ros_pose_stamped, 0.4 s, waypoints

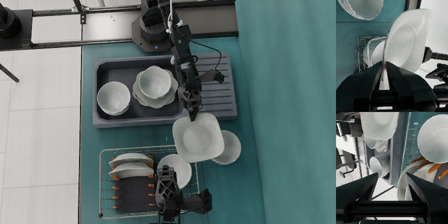R 17 -186 280, 1 74 -68, 6 -68 -74, 42. L 118 4 224, 14 -76 -64, 10 -63 77, 3. Camera 14 -285 1275, 2 29 -96, 100 -6 0
right_pose: {position: {x: 0.0168, y: -0.1858, z: 0.2801}, orientation: {x: -0.915, y: -0.026, z: -0.015, w: 0.402}}
right_gripper: {position: 0.0423}
left_pose: {position: {x: 0.1175, y: 0.0038, z: 0.2243}, orientation: {x: 0.901, y: 0.075, z: 0.043, w: 0.424}}
left_gripper: {position: 0.0034}

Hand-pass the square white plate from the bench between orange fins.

right_pose: {position: {x: 0.0494, y: -0.1684, z: 0.2834}, orientation: {x: -0.898, y: -0.004, z: -0.008, w: 0.439}}
right_gripper: {position: 0.0429}
left_pose: {position: {x: 0.0477, y: 0.0144, z: 0.2550}, orientation: {x: 0.894, y: -0.004, z: 0.002, w: 0.449}}
left_gripper: {position: 0.0000}
